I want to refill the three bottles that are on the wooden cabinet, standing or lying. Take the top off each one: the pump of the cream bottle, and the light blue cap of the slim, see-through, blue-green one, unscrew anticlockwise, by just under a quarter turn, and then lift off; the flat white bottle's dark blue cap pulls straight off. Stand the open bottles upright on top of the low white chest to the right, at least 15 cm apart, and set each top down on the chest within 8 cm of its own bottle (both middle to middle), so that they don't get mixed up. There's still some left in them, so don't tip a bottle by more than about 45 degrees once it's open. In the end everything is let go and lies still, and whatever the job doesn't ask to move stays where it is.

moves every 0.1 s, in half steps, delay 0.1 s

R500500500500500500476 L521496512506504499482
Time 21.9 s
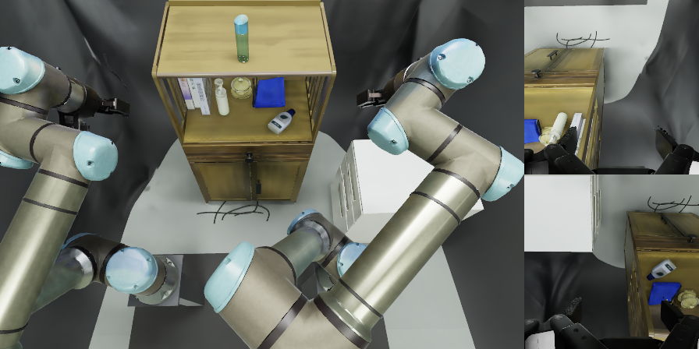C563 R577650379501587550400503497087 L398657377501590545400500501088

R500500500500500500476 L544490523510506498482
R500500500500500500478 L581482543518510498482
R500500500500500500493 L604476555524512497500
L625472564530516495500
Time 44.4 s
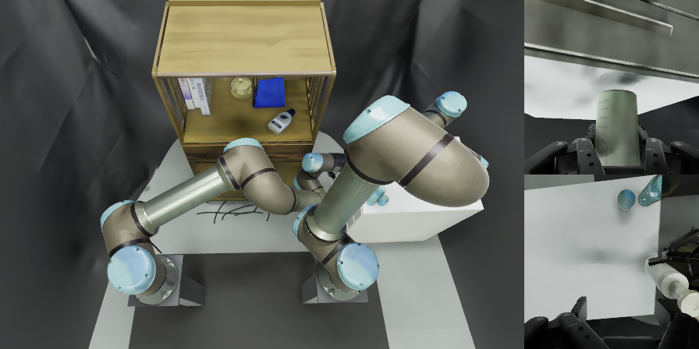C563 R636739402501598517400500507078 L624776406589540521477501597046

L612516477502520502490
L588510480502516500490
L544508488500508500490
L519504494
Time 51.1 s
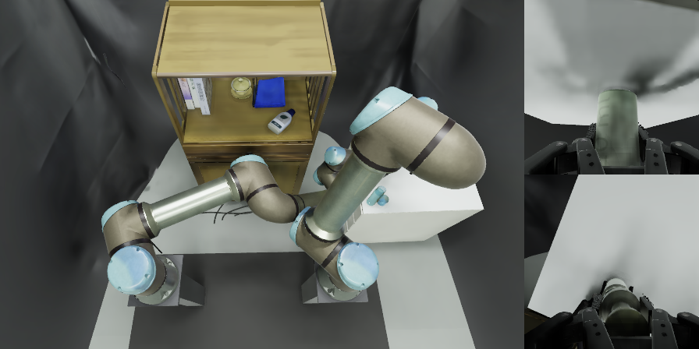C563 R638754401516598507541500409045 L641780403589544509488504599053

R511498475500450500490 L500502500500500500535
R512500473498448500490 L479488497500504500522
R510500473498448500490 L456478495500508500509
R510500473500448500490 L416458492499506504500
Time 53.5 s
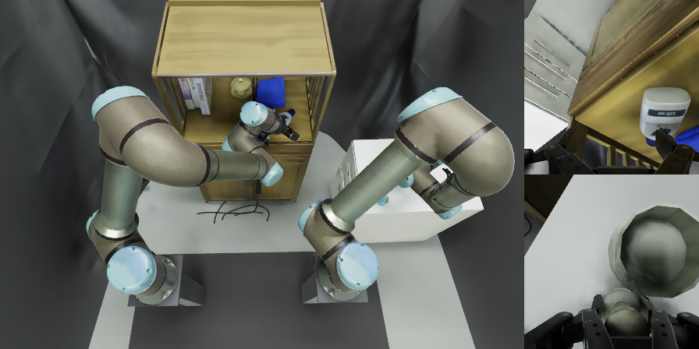C563 R643787389493599516590499544045 L524737427540582541427501569087

R498504498 L439464559497484507500
L472482529498492502500
L487488515
L500496502
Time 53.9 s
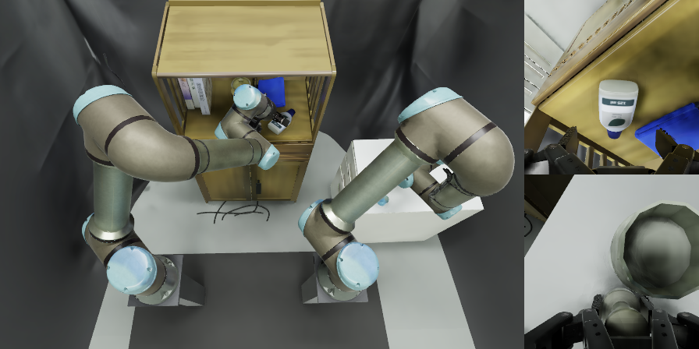C563 R643788389493598516590500544045 L516733434535583543423500564087

L500496502
L502496502
L502496500
L502496500
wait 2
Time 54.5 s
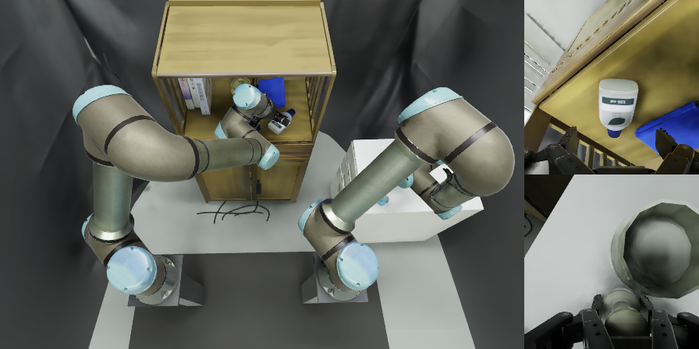C563 R643788389493598516590500544045 L516732434535583543423500564087

hold
R500500500500500500524 L506514509
R500500500500500500524 L510530518502502502500
R500500500500500500524 L522558536505504503500
R500500500500500500518 L526574543507504503500
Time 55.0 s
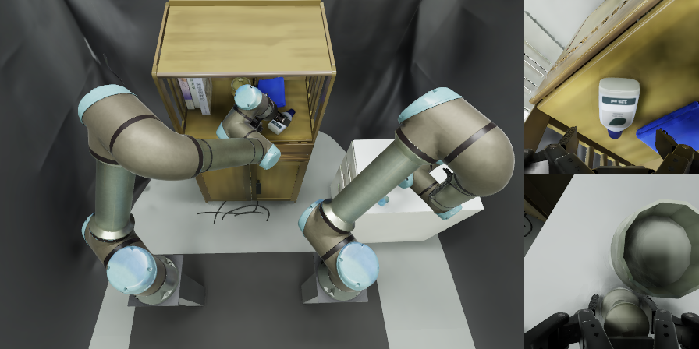C563 R643788389493598516590500544063 L518736437535583544424499565087

R500478500500500500506 L531582548
R500456500 L528580543
R500422500 L522564536
R500408502 L518550527
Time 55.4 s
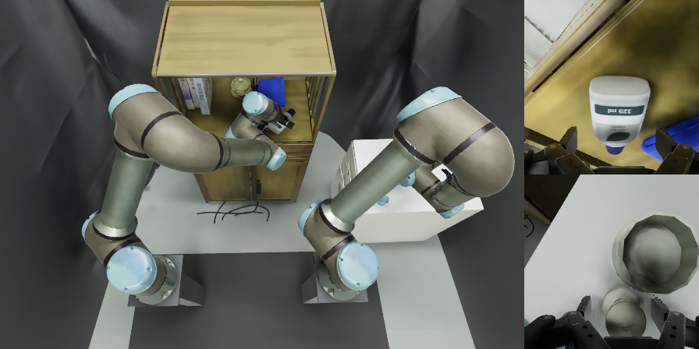C563 R643782389492599515590500544069 L524750445536582545424497565087

R500412502 L507526515
R502428502 L503514505
R502460502 L498504500
R502480502 L498504500
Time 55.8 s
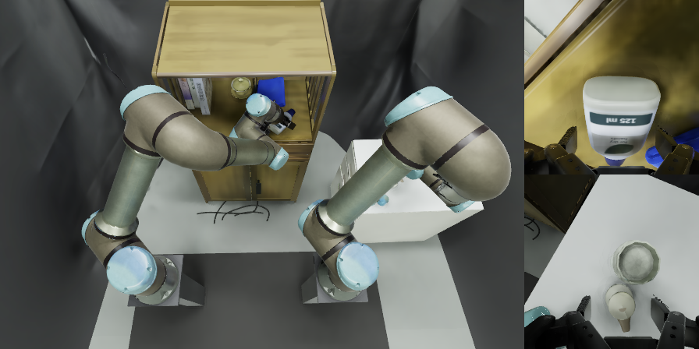C563 R643769389492598515590500544069 L525753447536582545424497565087

R502496502 L498504500
R502496502 L498504500
R502496502
hold
hold
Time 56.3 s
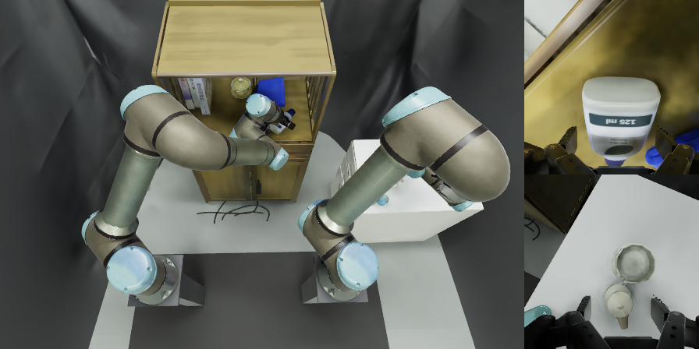C563 R643769389493598516590500544069 L525753447535582545424497565087

hold
hold
L500500500500500502460
L500500500500500502460
L500500500500500502460
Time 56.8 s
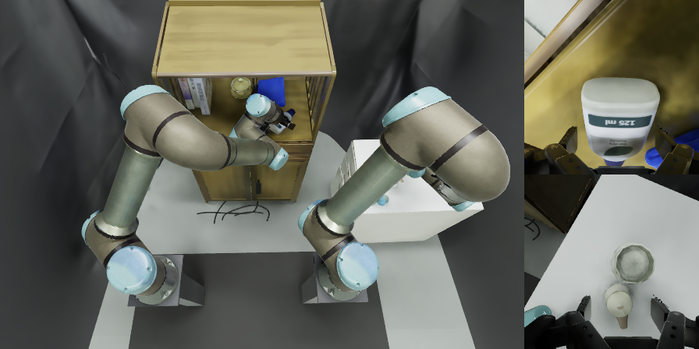C563 R643768389493598516590500544069 L524754447535582545424496565071

L502498500500500500460
L502498500500500500460
L502498500500500500460
L499480496500500500460
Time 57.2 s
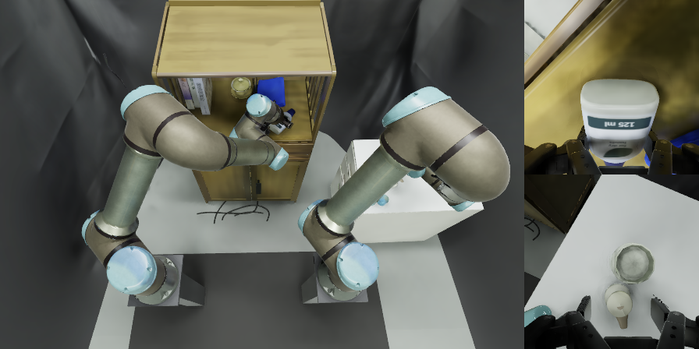C563 R643768389493598516590500544069 L524754447535582545424496565061

L497460495
L494452491507496494490
L492460493512494491490
L492468492527486482490
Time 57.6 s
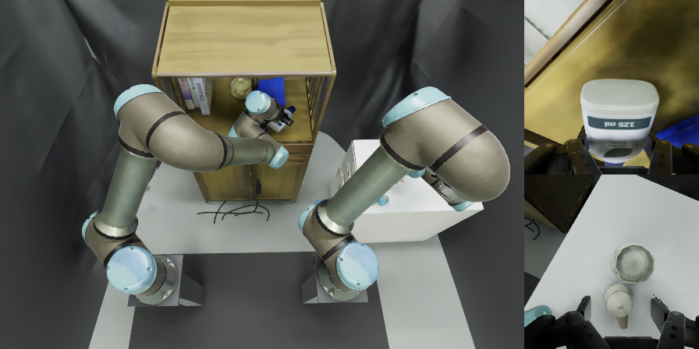C563 R643768389493598516590500544069 L524747445536580548423496564061

L492468492536482478490
L491470488547476471490
L489472486551476470490
L486472485555476469490
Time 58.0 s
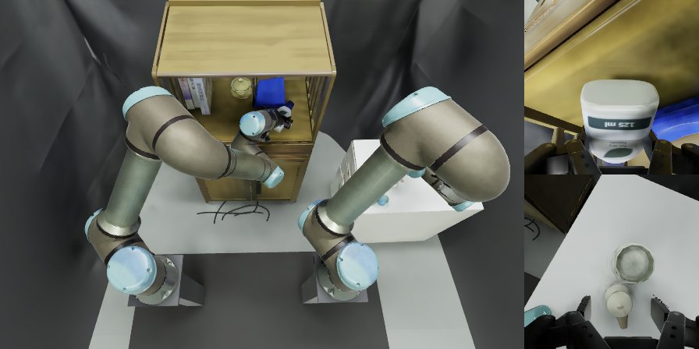C563 R643768389493598516590500544069 L523741444540557572415494552060

L486474483555478471490
L483476481557478473490
L483478481558478475490
L483480479558478477490
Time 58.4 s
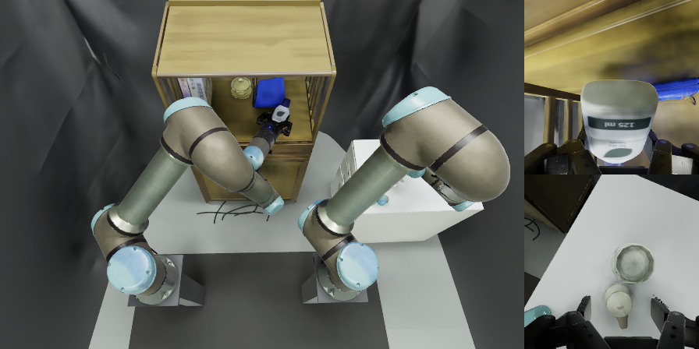C563 R643768389493598516590500544069 L520735441535520591407494537060

L485482477559478479490
L482486475559478481490
L482490475559476481490
L482496473560476483490
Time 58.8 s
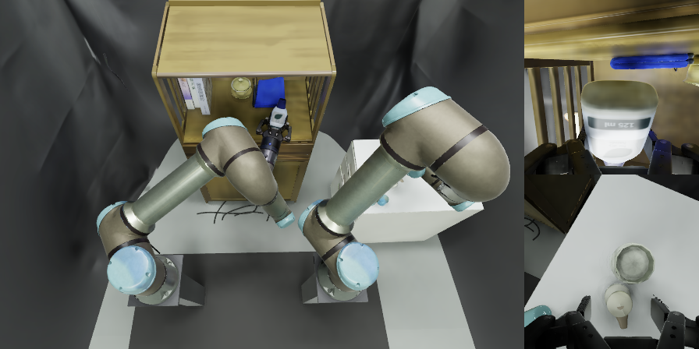C563 R643768389493598516590500544069 L517732437522481596403496522060

L483498471560476485490
L484502473553478490490
L487504476545480492490
L490518484530486495490
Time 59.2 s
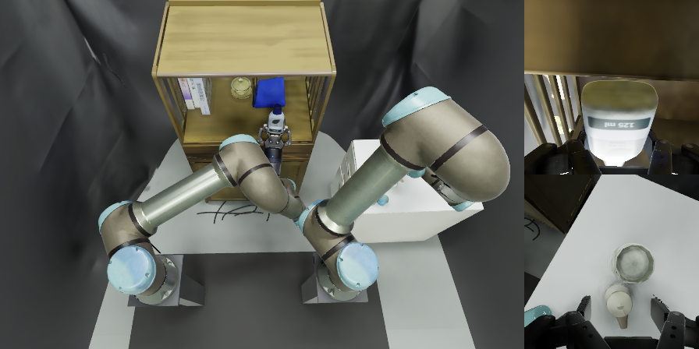C563 R643768389493598516590500544069 L515731432507448585400499507060

L492532492518492498490
L495538497506498501490
L498534498
L498520500
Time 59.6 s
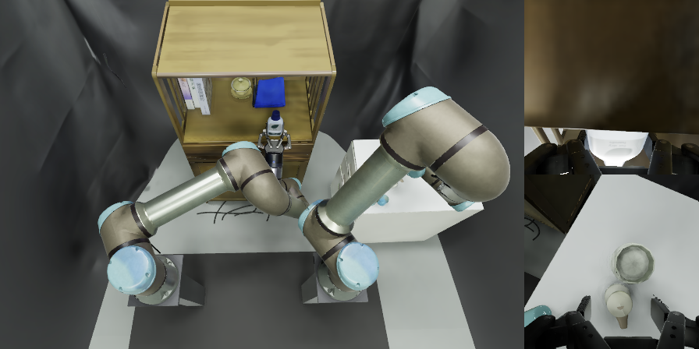C563 R643768389493598516590500544069 L514736431503441581400500504060

L498510500
hold
hold
L500500500500498500526
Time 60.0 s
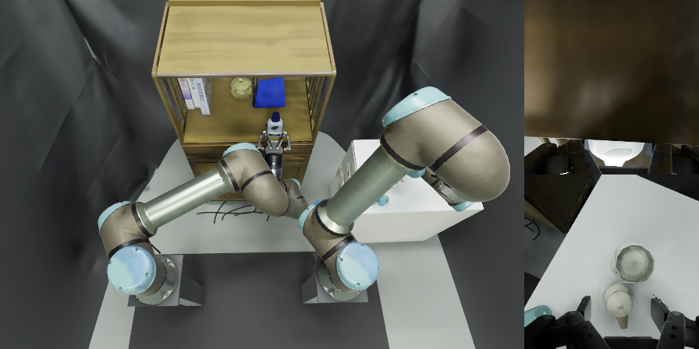C563 R643768389493598516590500544069 L514737431503441581400500504060

L500500500500498500526
L500500500500500500526
L500500500500500500520
L500502500490500500508
